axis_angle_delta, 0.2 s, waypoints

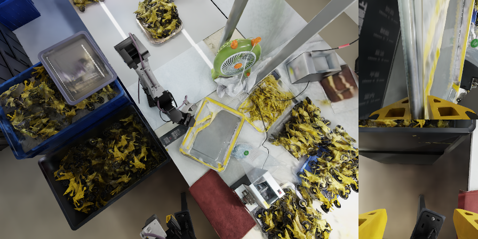R -71 -241 246, -16 38 -91, 92 38 0, 63. L 180 133 66, 64 -52 -56, 42 -38 83, 10. Camera 71 20 955, 5 18 -98, 97 -26 0

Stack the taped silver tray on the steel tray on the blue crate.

right position: 0.1 -0.3 0.1; rotation: -0.21 -0.25 0.94 1.5; gripper: 6.4
left position: 0.5 -0.5 3.2; rotation: -0.69 -0.69 0.24 4.6; gripper: 0.0
